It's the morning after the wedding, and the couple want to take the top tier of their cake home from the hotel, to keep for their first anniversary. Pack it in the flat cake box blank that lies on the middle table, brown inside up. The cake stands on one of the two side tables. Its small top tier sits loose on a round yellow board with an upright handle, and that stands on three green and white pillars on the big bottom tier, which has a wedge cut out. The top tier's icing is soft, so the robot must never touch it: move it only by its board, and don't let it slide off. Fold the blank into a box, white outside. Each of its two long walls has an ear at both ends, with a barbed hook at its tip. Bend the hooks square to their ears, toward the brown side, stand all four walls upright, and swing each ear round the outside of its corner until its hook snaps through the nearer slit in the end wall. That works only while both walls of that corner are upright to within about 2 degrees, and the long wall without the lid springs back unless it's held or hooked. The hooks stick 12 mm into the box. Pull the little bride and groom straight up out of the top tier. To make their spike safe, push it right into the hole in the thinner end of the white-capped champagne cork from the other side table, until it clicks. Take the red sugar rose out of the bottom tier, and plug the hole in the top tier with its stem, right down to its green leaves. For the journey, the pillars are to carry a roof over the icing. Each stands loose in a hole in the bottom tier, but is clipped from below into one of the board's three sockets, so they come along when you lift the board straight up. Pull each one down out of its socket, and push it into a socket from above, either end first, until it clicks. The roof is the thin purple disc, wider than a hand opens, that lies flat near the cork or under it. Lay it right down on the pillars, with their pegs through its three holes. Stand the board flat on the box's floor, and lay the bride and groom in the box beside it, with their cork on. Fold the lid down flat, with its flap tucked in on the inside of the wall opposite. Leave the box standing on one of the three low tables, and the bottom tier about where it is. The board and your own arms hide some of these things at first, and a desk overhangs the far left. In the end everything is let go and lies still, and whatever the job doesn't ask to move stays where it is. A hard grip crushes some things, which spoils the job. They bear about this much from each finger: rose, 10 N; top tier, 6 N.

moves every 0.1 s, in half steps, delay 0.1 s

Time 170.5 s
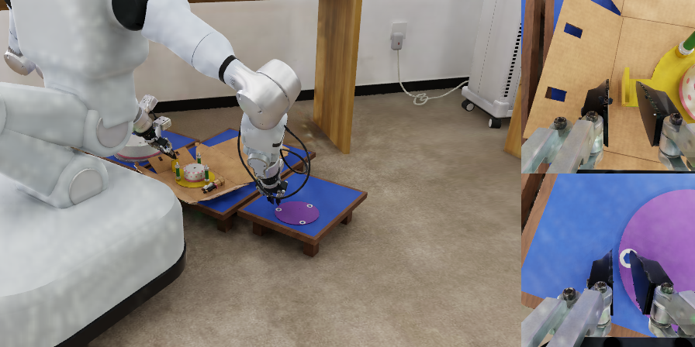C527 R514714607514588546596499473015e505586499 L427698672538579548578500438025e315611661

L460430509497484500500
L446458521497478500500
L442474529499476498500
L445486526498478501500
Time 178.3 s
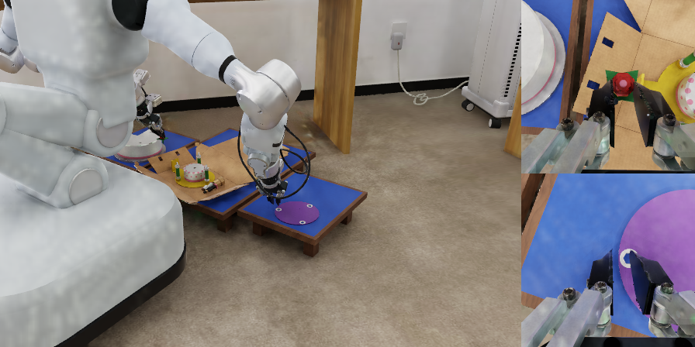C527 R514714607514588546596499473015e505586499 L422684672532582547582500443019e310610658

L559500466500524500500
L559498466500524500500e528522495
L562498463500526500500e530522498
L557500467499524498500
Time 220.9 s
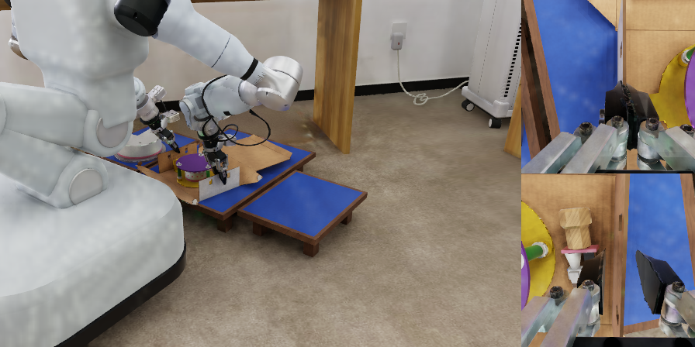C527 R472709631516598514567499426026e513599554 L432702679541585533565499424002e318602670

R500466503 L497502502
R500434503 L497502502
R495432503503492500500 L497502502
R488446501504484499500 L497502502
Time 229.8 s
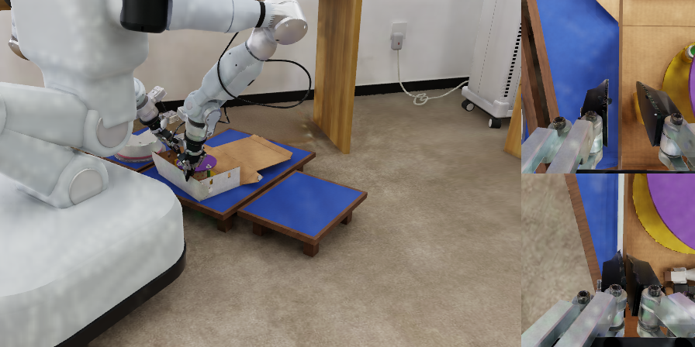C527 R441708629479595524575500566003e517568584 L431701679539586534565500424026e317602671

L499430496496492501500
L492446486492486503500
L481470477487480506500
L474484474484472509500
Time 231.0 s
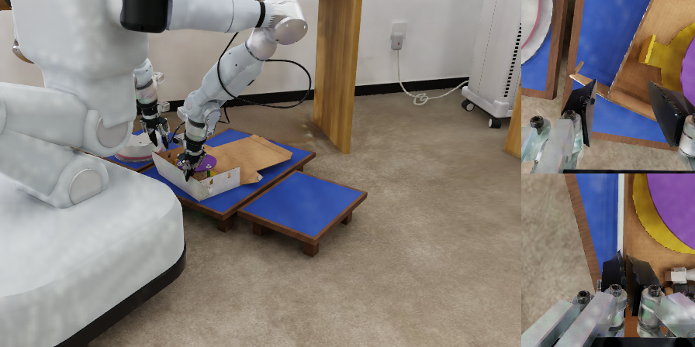C527 R441708629479595524575500566003e517568584 L418693669513596523591497458049e320605670

L487510492496488505511e509494509
L490508490495490503500e511492512
L491506494495492503500
L488508494495490503500
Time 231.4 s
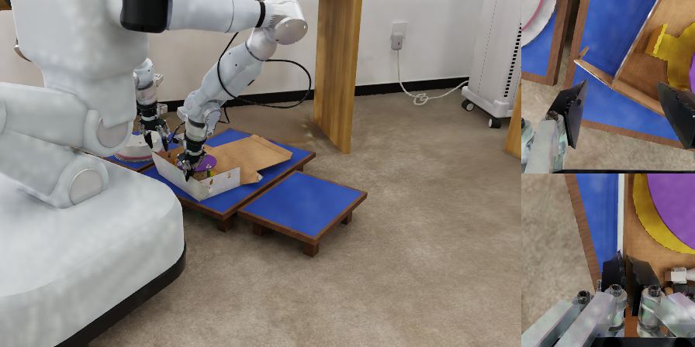C527 R441708629479595524575500566003e517568584 L415695667509598520594499465060e322604671

L493506497497492502500
L498502497e507492510
Le507490510
hold
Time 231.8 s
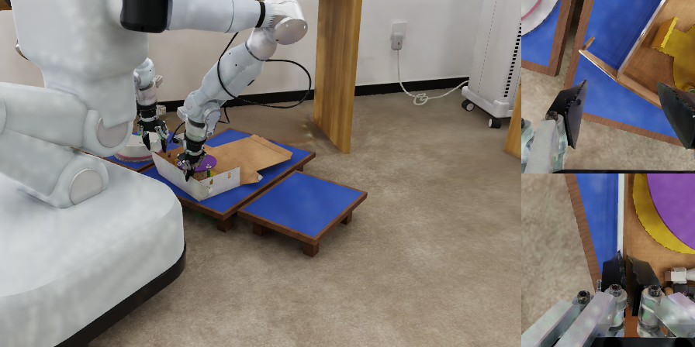C527 R441708629479595524575500566003e517568584 L415695666507598519595499468060e322604671

hold
hold
L501526502
L504550502
L500556500500502503500
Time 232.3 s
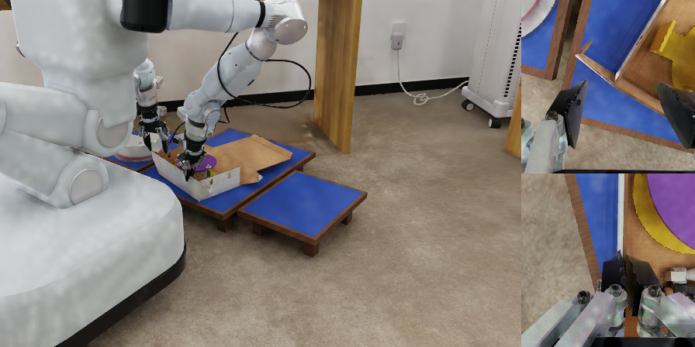C527 R441708629479595524575500566003e517568584 L415700667508598519595499468060e323604671

L501546502
L505526507
L505510507500502500500e511492512
L505500507500510500491e507482517
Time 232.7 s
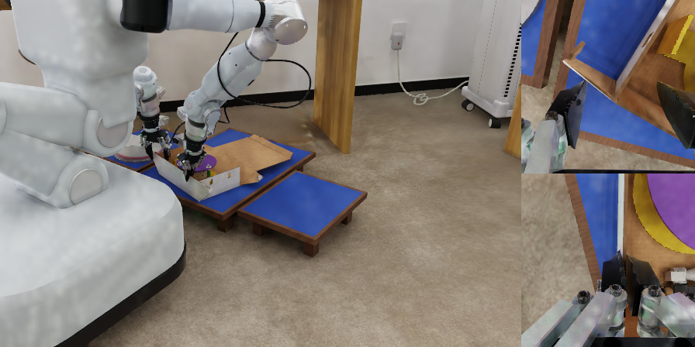C527 R441708629479595524575500566003e517568584 L416706667508598518594499467060e325606671

L503498510500516500491
L501498512500522500484
L501498512502526499488
L504498512503530500483
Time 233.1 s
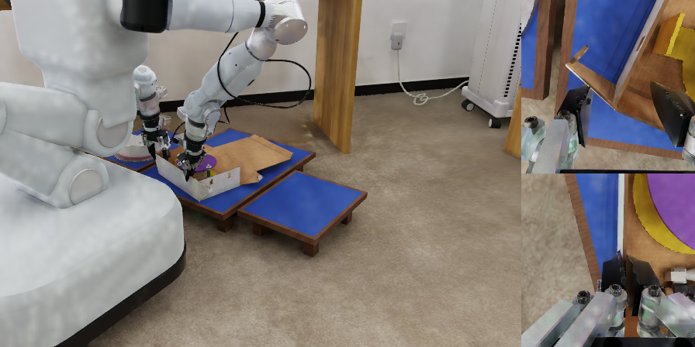C527 R441708630479595524575499566003e517568584 L417706669510598517588499453044e324602674

L505498511500532500488
L511496512502532499485
L511496512502532499490
L511498509500528500488
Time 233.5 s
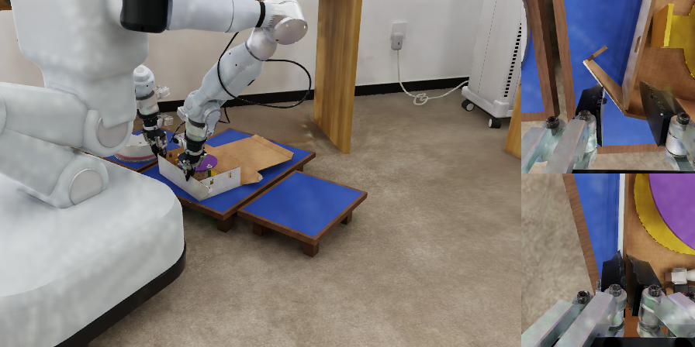C527 R441708630479595524575499566003e517568584 L418705669514598514574499433027e323599676

L511498509500522500492
L511498509502514499488
R498500497 L511498505502510499491e513480518
R498500497 L510498500502506499490e517480520
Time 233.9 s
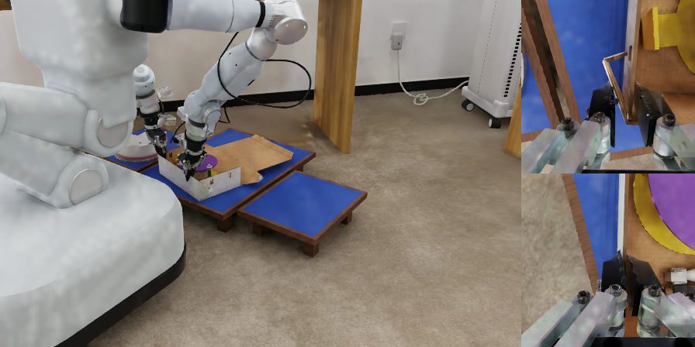C527 R442708630479595524575499566003e517568584 L419706670515598513566500425014e324596677

L510498500500502500493
L509498499499500498495
L507498503
L507498503502500499492
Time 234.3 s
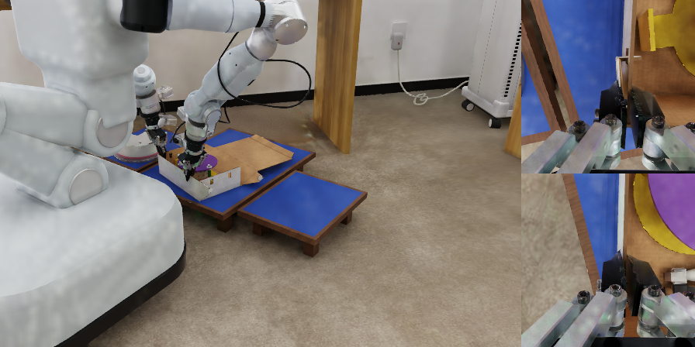C527 R442708630479595524575499566003e517568584 L420706670515598512565499424007e326594679

L505498504502500499494e509490509
L505498504e509490509
L503496505
L503496505
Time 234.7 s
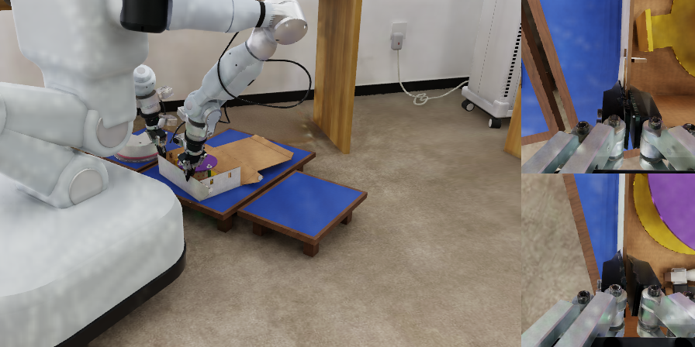C527 R442708630479595524575499566003e517568584 L420706669516598512565499424005e327593680

L503500505
L503502505
L503504505
L502506503
L502506503e511492509
L502506503e511492509
L502506503
L502506503
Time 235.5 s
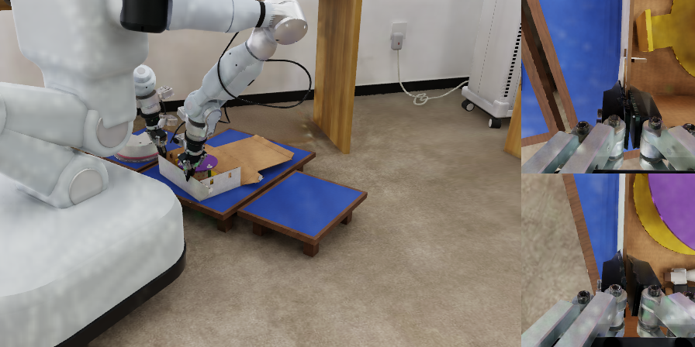C527 R442708630479595524575499566003e517568584 L420706669516598512565499424005e327593681

L502506503
L502506503
L502506503
L502506503
L502506503
L502506503
L502506503
L502506503
L502506503
R499500498498500501525 L502506503
R499500498498500501525 L502506503
R501500502500500500519 L500506503
R509500509503500498505 L496506501
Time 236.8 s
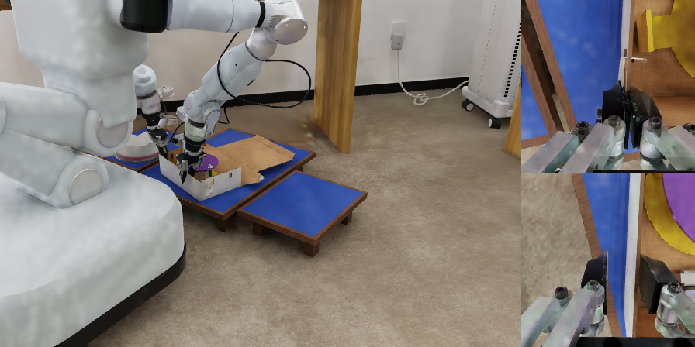C527 R440708628478595523575501567026e517568584 L421706670516598512565499424005e328593681

R511500509 L496506501
R507500507 L496506501
R506500505 L496506501
R503468505 L494506499
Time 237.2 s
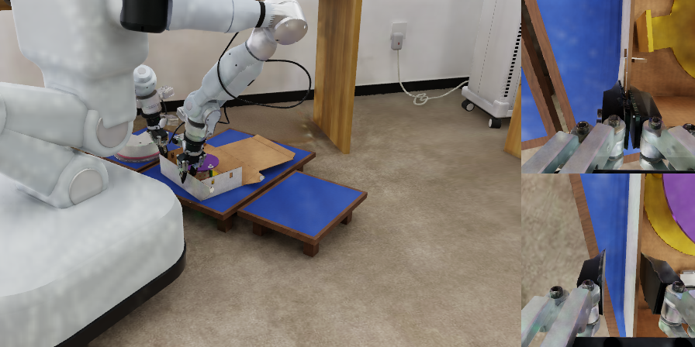C527 R441708629478595523574500567026e518566584 L422706670517598513565499424005e328593681

R503436505 L493506500
R502432503500508500500 L493506500
R502446503498516501500 L494506499
R503470498497526502500 L494506499
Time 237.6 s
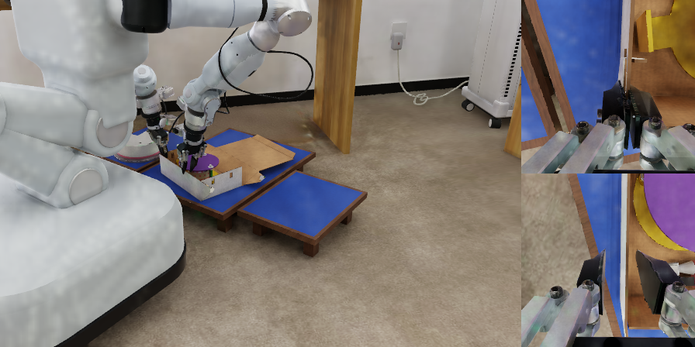C527 R442697628480595523578501562026e520562580 L422706670517598513565499424005e328593681

R506484498497534502500 L493506500
R501494492495536503500 L493506500
R499494491495536503500e504516485 L494506499
R500494493495536503500e502516486 L494506499
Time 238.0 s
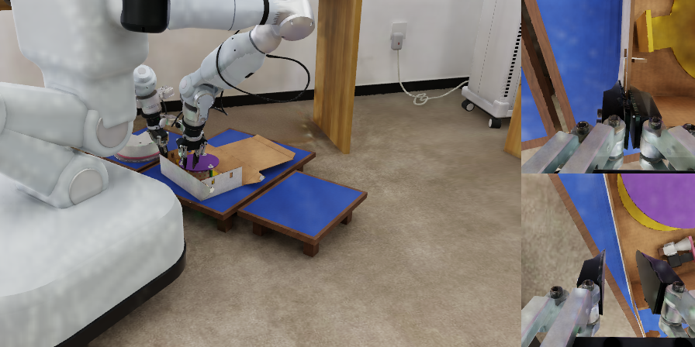C527 R444695628486596525592504539026e522564575 L422706670517598513565499424005e328593681

R503494493495534503500 L493506500
R503496493495536503500 L493506500
R503496493495536503500 L493506500
R500496493495536503500 L493506500
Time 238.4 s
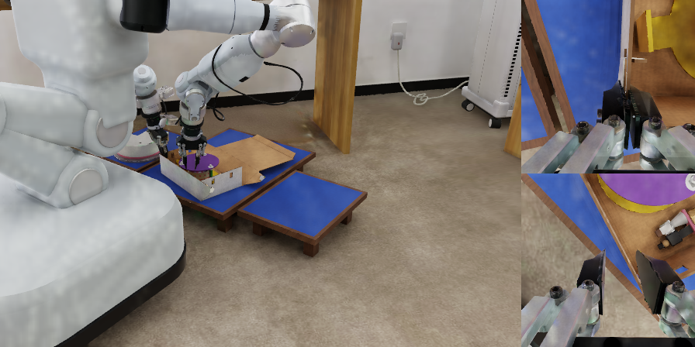C527 R446695626491597524599506514026e522568572 L422706670517598513565499424005e328593681

R501496492495536503500 L494506499
R501496492495536503500 L494506499
R503498493494536502500e498532477 L493506500
R501498494495534503500e498534477 L493506500
